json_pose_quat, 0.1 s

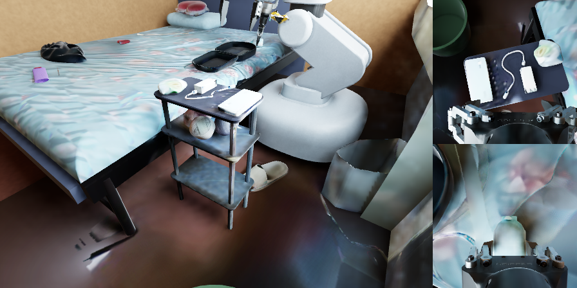R 392 -339 22, 16 7 -98, 39 -92 -1, 53. L -11 607 294, 6 27 -96, 98 -22 0, 103. Camera -347 1148 407, 47 -63 -61, -81 -59 -2
{"right": {"position": [0.392, -0.339, 0.022], "rotation": [0.020, -0.977, -0.197, -0.085], "gripper": 0.053}, "left": {"position": [-0.011, 0.607, 0.294], "rotation": [0.087, -0.773, -0.619, -0.110], "gripper": 0.103}}

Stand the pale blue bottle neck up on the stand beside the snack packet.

{"right": {"rotation": [0.020, -0.977, -0.196, -0.085], "gripper": 0.045}, "left": {"rotation": [0.087, -0.773, -0.619, -0.111]}}
